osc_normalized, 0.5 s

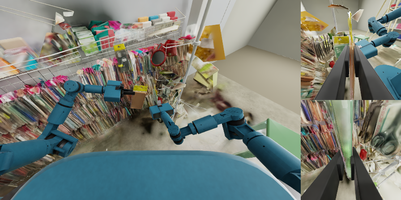R 544 -41 666, 89 25 -37, 26 -96 0, 9. L 511 110 814, 8 -97 -21, -100 -8 0, 7. Base. Camera 63 2 1268, 65 0 -76, -1 -100 0

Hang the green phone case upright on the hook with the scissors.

[0.008, -0.026, -0.017, -0.005, 0.007, -0.002, 1.00, 0.000, 0.000, 0.000, 0.000, 0.000, 0.000, 1.00, 0.000, 0.000, 0.000]
